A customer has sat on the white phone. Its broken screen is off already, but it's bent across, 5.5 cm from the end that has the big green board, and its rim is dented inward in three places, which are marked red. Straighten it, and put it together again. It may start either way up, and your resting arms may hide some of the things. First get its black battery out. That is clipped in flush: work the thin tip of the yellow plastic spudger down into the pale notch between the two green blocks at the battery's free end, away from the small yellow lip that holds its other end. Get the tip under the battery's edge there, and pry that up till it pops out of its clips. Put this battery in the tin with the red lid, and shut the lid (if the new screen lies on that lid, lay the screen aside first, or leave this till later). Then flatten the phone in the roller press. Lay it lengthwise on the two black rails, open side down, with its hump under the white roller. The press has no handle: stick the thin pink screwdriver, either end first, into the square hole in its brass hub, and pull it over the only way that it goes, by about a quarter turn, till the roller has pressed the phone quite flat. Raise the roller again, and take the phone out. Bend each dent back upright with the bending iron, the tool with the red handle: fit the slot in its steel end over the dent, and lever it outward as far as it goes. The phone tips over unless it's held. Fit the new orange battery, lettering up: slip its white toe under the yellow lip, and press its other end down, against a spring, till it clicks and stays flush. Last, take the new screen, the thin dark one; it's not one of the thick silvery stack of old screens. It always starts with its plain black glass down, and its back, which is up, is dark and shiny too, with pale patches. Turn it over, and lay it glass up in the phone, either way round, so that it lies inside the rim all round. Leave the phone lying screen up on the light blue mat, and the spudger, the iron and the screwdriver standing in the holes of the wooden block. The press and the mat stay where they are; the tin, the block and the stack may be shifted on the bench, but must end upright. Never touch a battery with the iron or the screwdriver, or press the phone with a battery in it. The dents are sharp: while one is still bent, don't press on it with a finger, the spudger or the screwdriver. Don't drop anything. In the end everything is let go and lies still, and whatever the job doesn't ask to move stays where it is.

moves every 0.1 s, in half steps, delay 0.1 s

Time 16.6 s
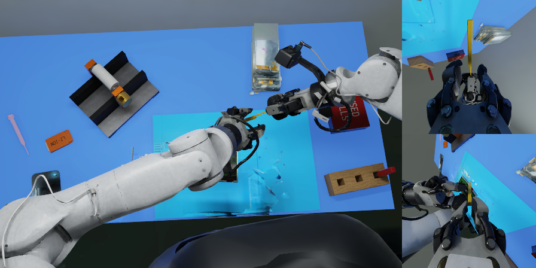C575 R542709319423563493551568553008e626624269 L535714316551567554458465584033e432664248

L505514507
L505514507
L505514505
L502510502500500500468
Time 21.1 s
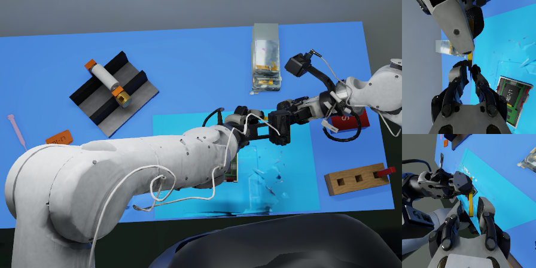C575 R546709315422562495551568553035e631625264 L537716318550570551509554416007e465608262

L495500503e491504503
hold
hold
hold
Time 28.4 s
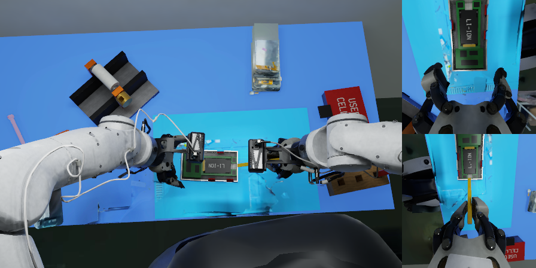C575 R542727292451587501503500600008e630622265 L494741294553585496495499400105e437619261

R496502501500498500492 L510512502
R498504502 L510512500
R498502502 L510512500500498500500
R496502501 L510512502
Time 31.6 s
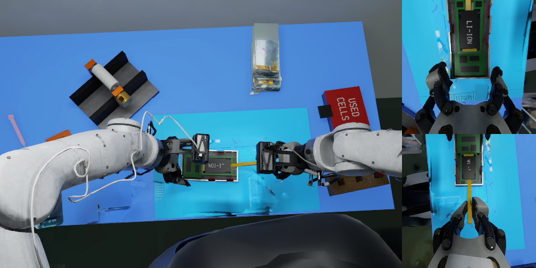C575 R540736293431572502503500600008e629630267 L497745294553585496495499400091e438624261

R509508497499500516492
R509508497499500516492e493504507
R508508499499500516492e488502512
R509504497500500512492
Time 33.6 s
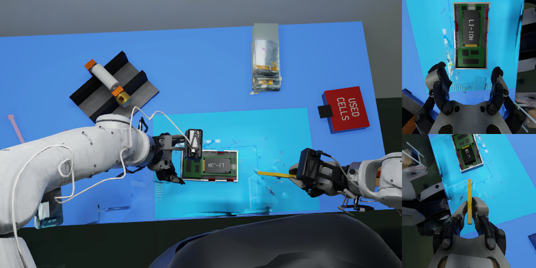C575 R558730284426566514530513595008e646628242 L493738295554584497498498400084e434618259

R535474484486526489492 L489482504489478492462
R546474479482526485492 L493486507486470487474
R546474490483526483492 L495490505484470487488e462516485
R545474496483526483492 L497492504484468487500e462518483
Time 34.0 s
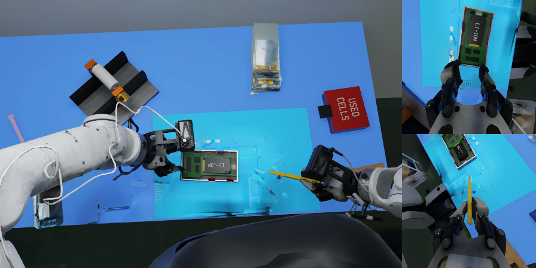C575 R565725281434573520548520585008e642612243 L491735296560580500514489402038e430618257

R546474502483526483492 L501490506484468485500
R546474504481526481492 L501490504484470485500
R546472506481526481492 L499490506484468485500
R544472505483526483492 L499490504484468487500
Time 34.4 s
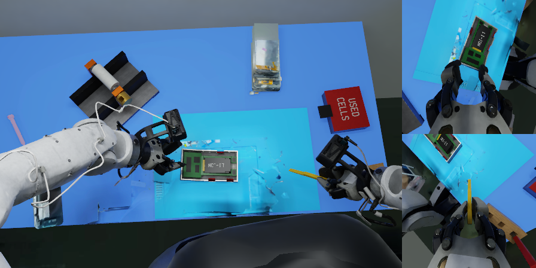C575 R574720281448583520567524570008e636598242 L491733297567574506535476409037e423620254

R544476503483526481492e479456478 L499492504482468487500
R542478501483524479492e481464479 L499490504482470485500
R535480498485524479492 L497490504484470485500e467518478
R531484497485524479492 L499490504484470485500e467518478
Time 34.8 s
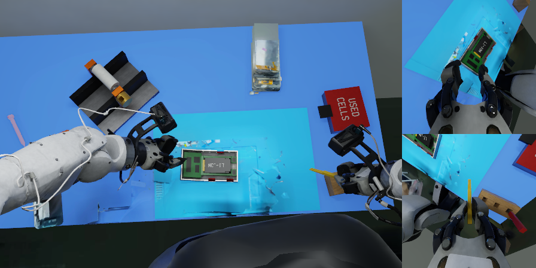C575 R583716281465592517582522553008e632590239 L490731298572568513551461423037e419622252

R528490491483522479492 L501490504483470483500
R528494489486522477492 L499490504483470483500
R514498490492512486492 L498494502491482490500
R508500487492510488492 L498494500493486493500
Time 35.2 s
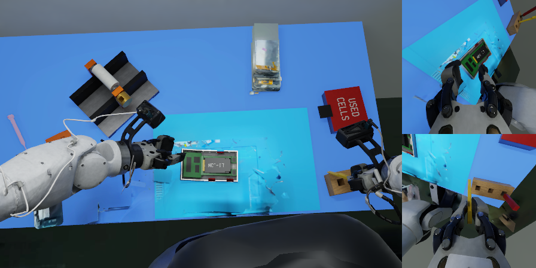C575 R589715280481598511592513536008e628585240 L490729300575562521560447440037e414625248

R515502486488514486492 L502492502490484490500
R512502488490512486492 L500494502490482488500
R507502493495506491492 L500496500493490493500
R507502493495506493492 L500496500495492495500
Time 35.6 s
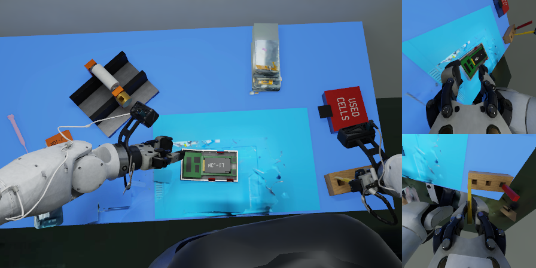C575 R592715278491599506596507528008e626585242 L490728300577559526563440450037e412626246

R510502490491508490492 L500494502493488493500
R510502490492510488492 L500494502491486490500
R512502492492510486492 L500494502491486490500
R507502495495506491492 L500494502495492493500
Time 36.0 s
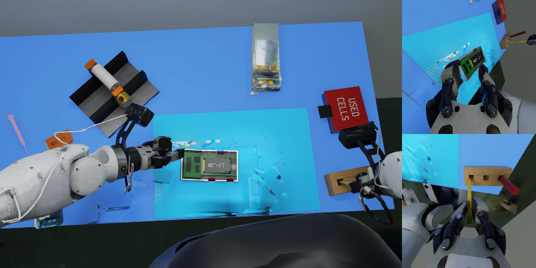C575 R594715275498600501598501521008e625585244 L490727300577556529563434459037e410626245

Re506506501 Le491508490
Re507506497 Le493508493
hold
hold
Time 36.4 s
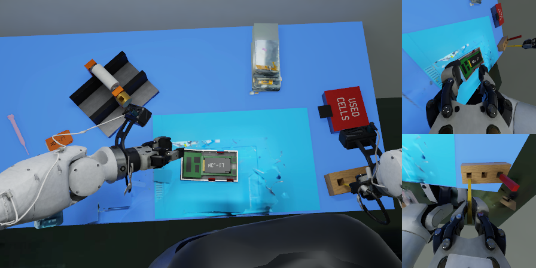C575 R595716275501600500598499519008e625586245 L490726300578555530562432461037e409628244

hold
R499510504 L498496502493488493500
R501520506 L497490504484476485500
R501528504 L500488502481474481500
R499530504 L500486502483474479500
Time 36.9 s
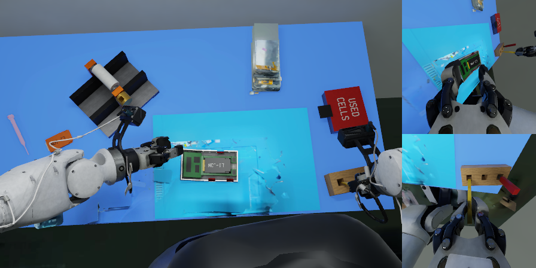C575 R595718276501600501598499519008e625587247 L489725301578552535561426473037e407629242

R500530502 L500486500483474479500
R500528502 L500488500483478479500
R500520502 L502490500490486486500
R500516502 L500492500492488488500e489512484
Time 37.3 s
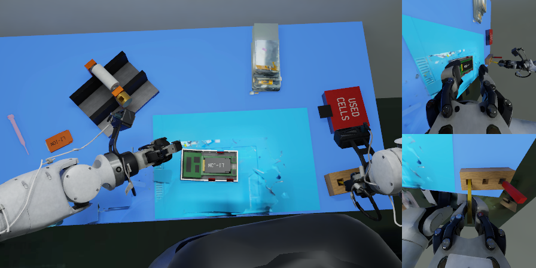C575 R595723277501600500598499519008e626592251 L489723302578545543553416492037e405631239

R500516502 L500490500492488488500e487514484
R500516500 L500492500492488488500
R500516500 L502492500492488488500
R500510500498500500522 L500490500489482484500
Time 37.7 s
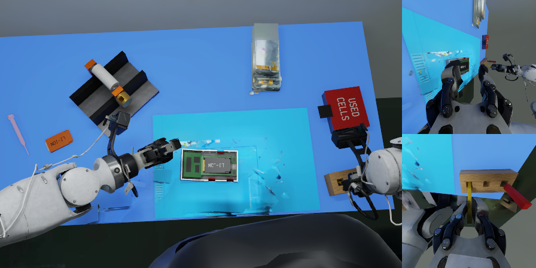C575 R594726277501600500598499519008e627594253 L488721302577542547547412502037e403633236

R500504500498500500522 L498486502486476477500
R500500500500500500518e509506495 L500490500490486486500
Re509506495 L502496498497496495500
hold
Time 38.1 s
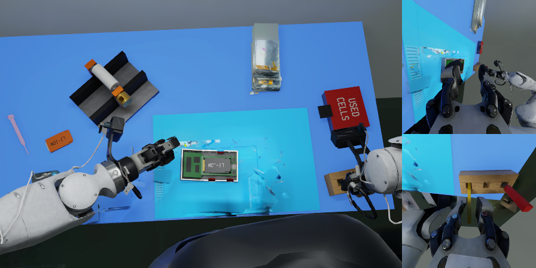C575 R594727278501600500598499519029e627595254 L488720302576538553537408513037e401634234

hold
hold
R500470498 L500494502495494493500
R500440498 L498490502490486486500
R499426506 L498490500489484484500
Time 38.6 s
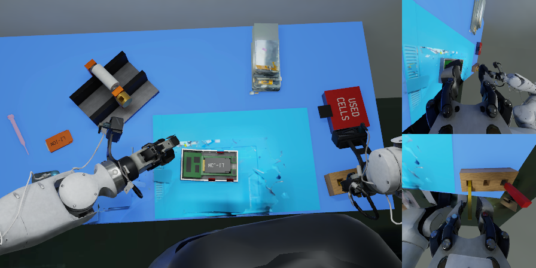C575 R594723277501600499598499519030e627593252 L488719303575537555533407517037e401635233

R495440517500490498510 L500488500487480480500
R491452527497482495510 L498486502486476477500
R485482542495474493506e481502529 L498486500484476477500
R479506551495468491500e476520557 L498484502482476477500
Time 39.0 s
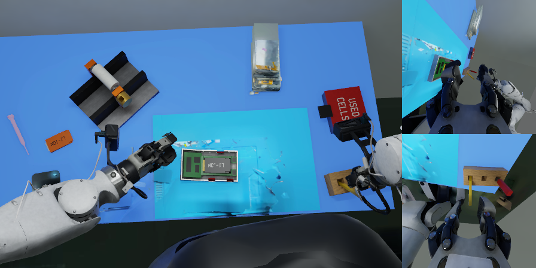C575 R593712280503600497596498528039e623586248 L487716303571532563516406530037e399637231

R473520548491466492500 L500484502484476477500
R473522548491464490500 L498484502484476477500
R477522549491464490500 L498484500482476477500
R480522547491464490500 L496482501482476477500e490516476
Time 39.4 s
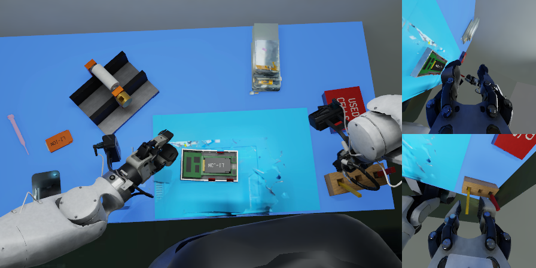C575 R588715289511599493586494551039e615589260 L486713304564529571493410543037e398639228

R481524550493464491500 L496482501482478477500e490514476
R481524550493464491500e455532549 L493484503482478477500
R484526548493464491500e458534544 L493482503481478479500
R481526550493466493500 L494480501479478478500
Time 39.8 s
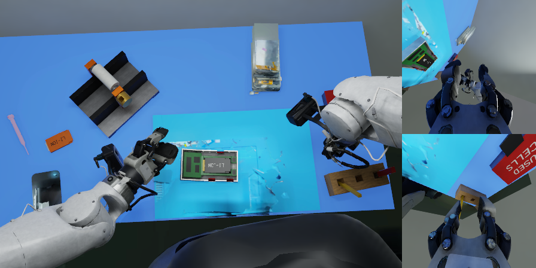C575 R585720299519598492569492572039e604594271 L485710304556530577471420552037e396640224

R483526550493466493500 L492476501480480476500
R485526552493464491500 L491476503480480476500
R486526548493464491500 L489476504477480478500
R483526550493466491500 L491476503477482480500
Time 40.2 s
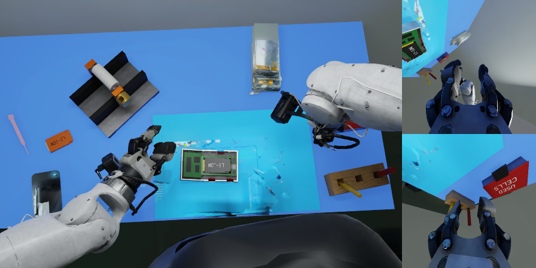C575 R582725309527596492548494588039e595600278 L483706305549534580450436558037e394640220

R485526550495466491500 L489474504477482480500
R487526551495464491500 L487472504477482478500
R488526549495464493500e470542519 L485470504477484478500
R487528551495466493500e473544518 L485472506477484480500
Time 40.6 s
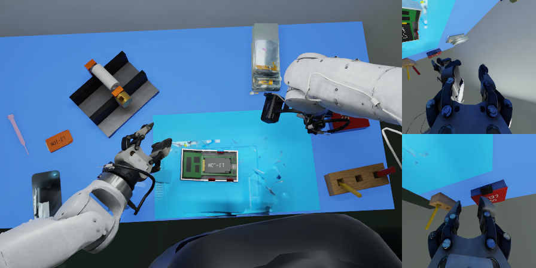C575 R579730319534594496523495597039e585607283 L480702305544542580433456560037e393638217

R490528549495466491500 L485468507477484480500
R490528549495464491500 L485468506477484478500e492496476
R490526545497466493500 L485470507477486480500e494498479
R493522539497472493500 L487476504481488482500
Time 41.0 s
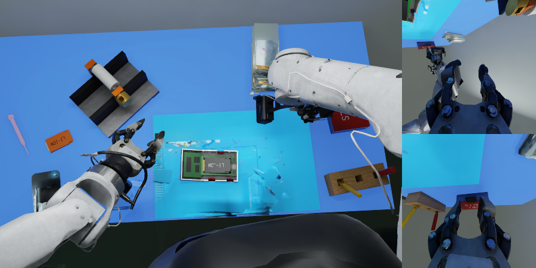C575 R577735329540592503497499600039e579615285 L477697306541550576421479557037e391636213

R499518530497480493500 L489480504486490485500
R501510516501490496500 L489482502484490485500
R503504505 L487480504484490487500
L487478506486490487500
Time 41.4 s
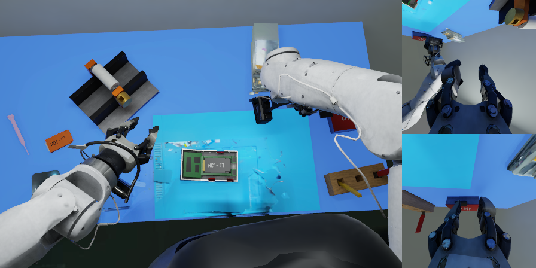C575 R576738333542591506485500599039e576620286 L475693306542555572415496552037e390635210

L493486505493494493500
L493488505495496495500e499514492
L491490503489494492500e500516490
L489488504488492488500
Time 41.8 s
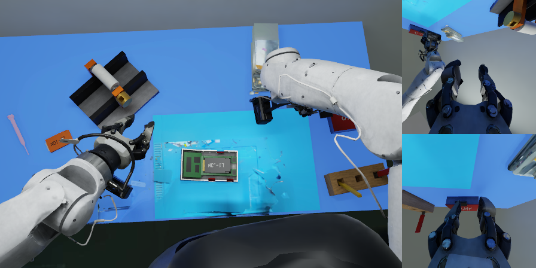C575 R576738333542590507485500599039e576620286 L474690306542558570413505548037e390636209

L491488505488492490500
L491492505493494495500
L498496502
hold
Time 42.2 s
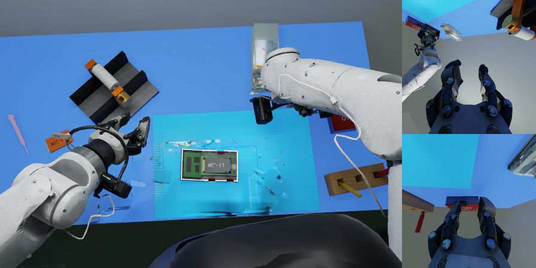C575 R576738334542590507485500599039e576620286 L472688307542560568411513544037e390638207

hold
hold
R508512501501500494500
R514526502502500490500
R516534501500500486500
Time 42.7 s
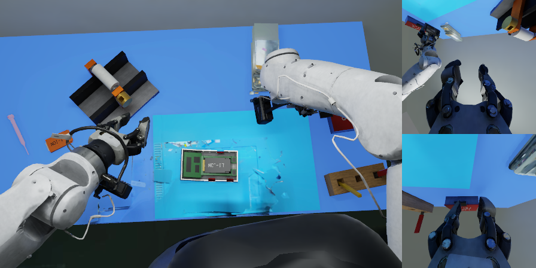C575 R577739334544589507485499599039e575621286 L472688307542560568411513544037e390639207

R518534501500502486500
R520530501500500490500
R526526502501500492500
R522504502502500498500
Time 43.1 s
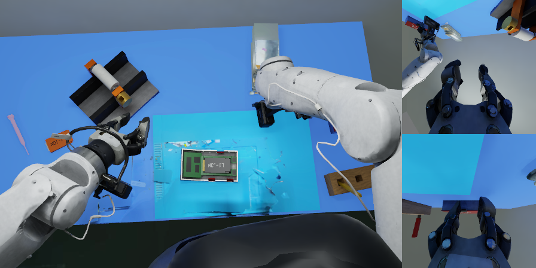C575 R581745334552585508485500599039e572628287 L472688307542560568411513544037e390639207

R516486501501498504500
R511468504502498513500
R509460506504498515500
R511456504503500517500e532442491
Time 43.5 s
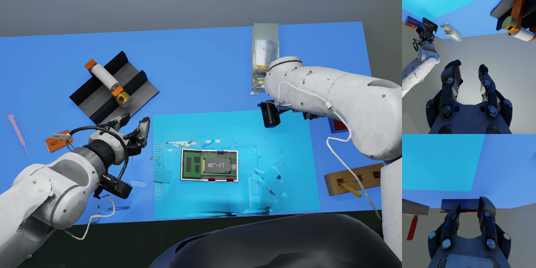C575 R584743335547588509483498599039e576624287 L472688307542560568411513544037e390639207

R511458504503500517500
R515458505504498513500
R515460505504498513500
R516462503504498515500
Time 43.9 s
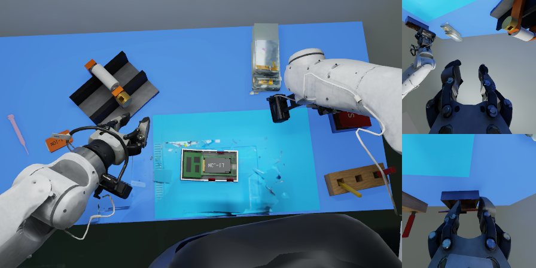C575 R585736335537592512482494598039e583614285 L472688307542560568411513544037e390639207

R518462503504500515500
R520462503504500513500
R519464505504500513500
R522464504504500515500
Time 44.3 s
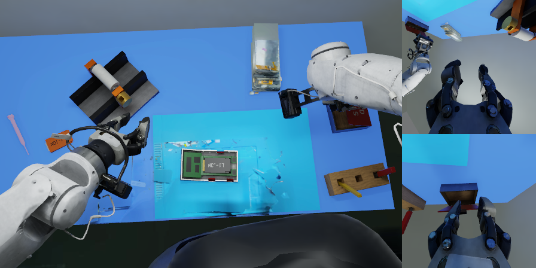C575 R589729336527595515482490598039e592606281 L472688307542560568411513544037e390639207

R524466504504500515500e557476473
R526468504504500513500
R524470504506500513500
R524468504506500511500
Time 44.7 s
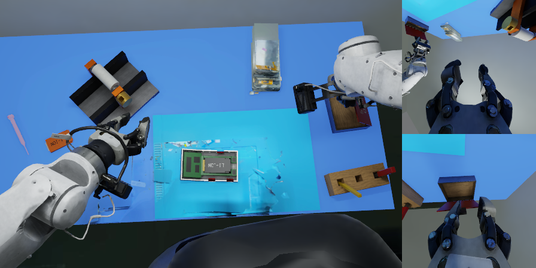C575 R593723337517597517482486597039e602602277 L472688307542560568411513544037e390639207

R526470502505500509500
R530474505505500505500
R532478505506500501500
R534480504507500497500
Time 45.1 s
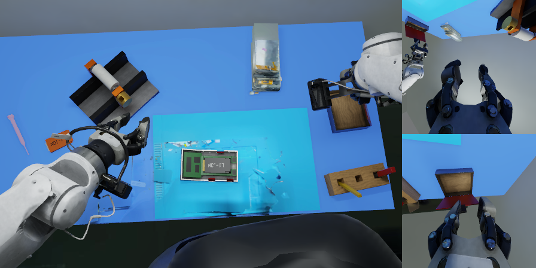C575 R599717337513597521482481597039e608599272 L472688307542560568411513544037e390639207

R534480506507498497500
R534482506508498499500
R535486506508500499500
R536488504506500501500
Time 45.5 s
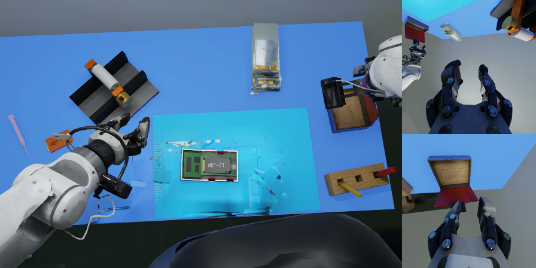C575 R605714339514595527481476595039e613597268 L472688307542560568411513544037e390639207

R536488504506500501500e534504477
R534492504e532506481
R526496502
R523496506
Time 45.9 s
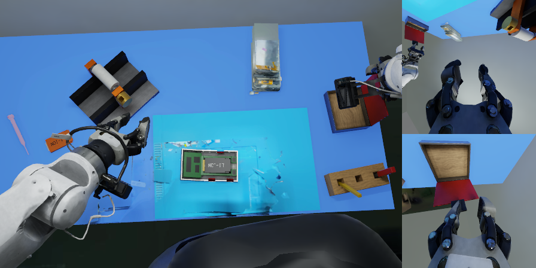C575 R612713339513595529480473594039e618598265 L472688307542560568411513544037e390639207

R515498505
R512498502
R512498502
R518498503
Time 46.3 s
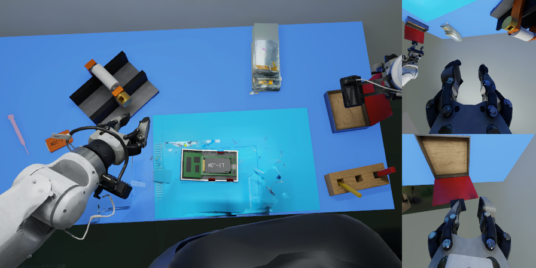C575 R615713340513595530480473594039e619598265 L472688307542560568411513544037e390639207

R518498503
R516498503
R510498502
R506498501
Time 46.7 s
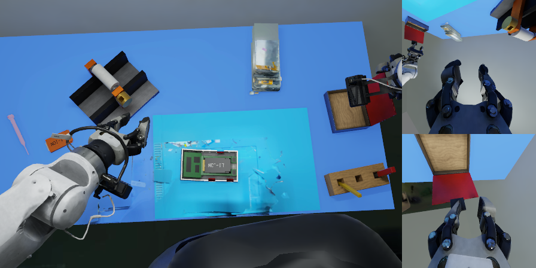C575 R618713340513595530481473594039e620598264 L472688307542560568411513544037e390639207

hold
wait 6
R473488493
R445476487
R429472488500500502500
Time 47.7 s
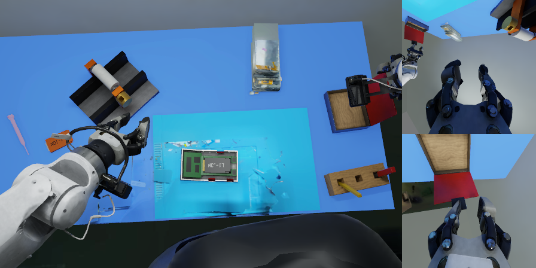C575 R616711339514595529482474595039e619598264 L472688307542560568411513544037e390639207

R430488482497500504513
R429506474495500503513
R428516467493502503508
R455512480e494506509
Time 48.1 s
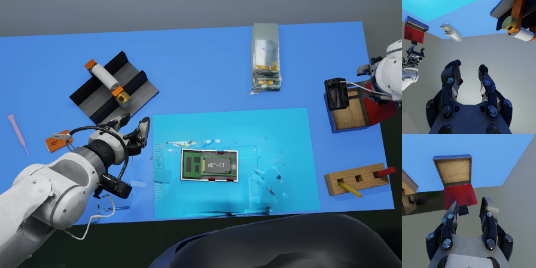C575 R603710335513596527484475596051e616594264 L472688307542560568411513544037e390639207

R455514480496500501500e494508509
R442518472495502503500
R427520465495502503500
R455512478
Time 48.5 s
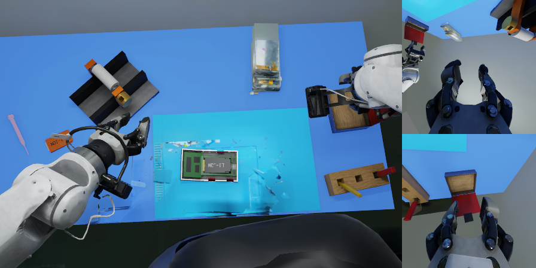C575 R593712330512596524486478597051e613595267 L472688307542560568411513544037e390639207

R455512478496500501500
R444516472493502503500
R427520465493502503500
R455514478
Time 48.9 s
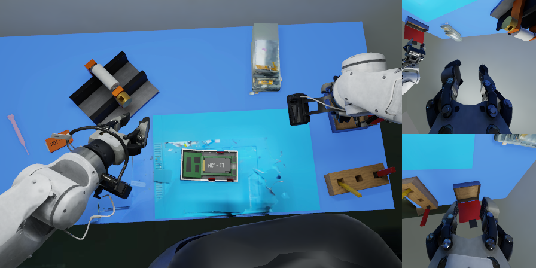C575 R583715325511597521489481597051e609595269 L472688307542560568411513544037e390639207

R453514478496500501500e487512514
R444516472496502501500e483514517
R427520465493502505500
R453514476
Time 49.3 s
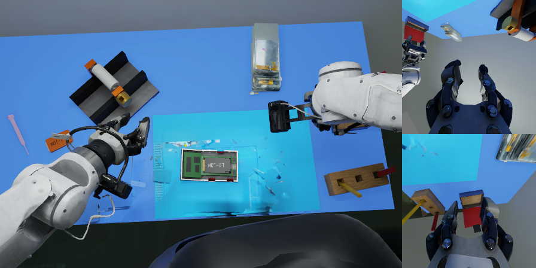C575 R572718320510598518491483598051e605597273 L472688307542560568411513544037e390639207

R455512476496500501500
R444516470496502501500
R429520464493502503500
R455514476
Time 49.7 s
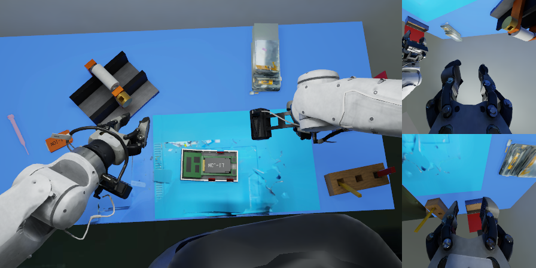C575 R562721315509599514493486599051e599599276 L472688307542560568411513544037e390639207

R455512478496500501500
R444514474496502501500
R429518466495502503500e468526519
R455514476e484520513
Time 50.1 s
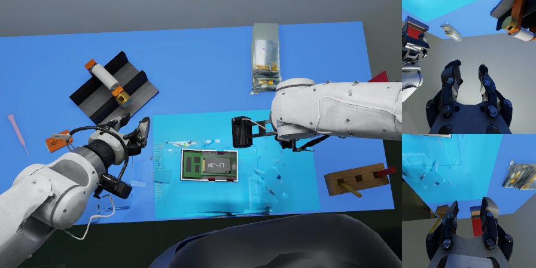C575 R552723310508599511495489599051e593601279 L472688307542560568411513544037e390639207

R456514474495502503500
R444516470493504503500
R429518466493502503500
R453512478
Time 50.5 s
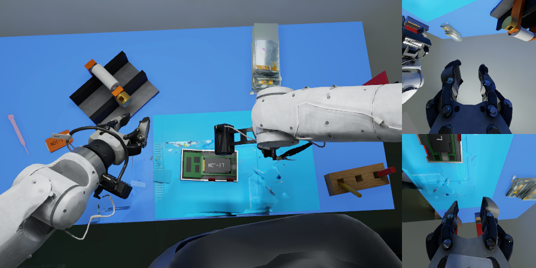C575 R542726305507599508498492600051e588605281 L472688307542560568411513544037e390639207

R455514476496500501500
R444516472496502501500
R435518467493502503500
R455512476e480524509
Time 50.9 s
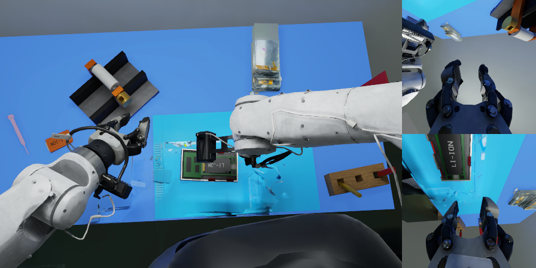C575 R532729300506600505500495600051e581608283 L472688307542560568411513544037e390639207

R465510482498502502500
R463510479
R465510480496500501500
R470508483
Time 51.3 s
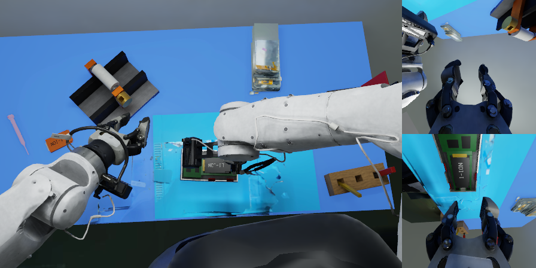C575 R525731297505600503501497600051e577612284 L472688307542560568411513544037e390639207

R476506488498502502500
R480504488
R484504489
R484504489
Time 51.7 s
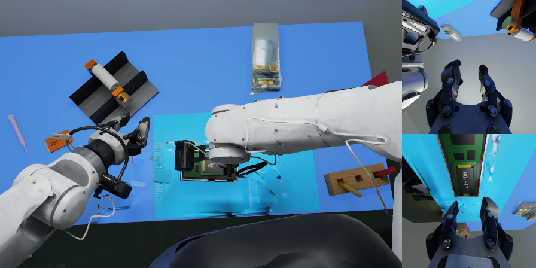C575 R521732295504600502502498600051e574614285 L472688307542560568411513544037e390639207

R484504489498500502500
R484504489
R489504492
R493502495
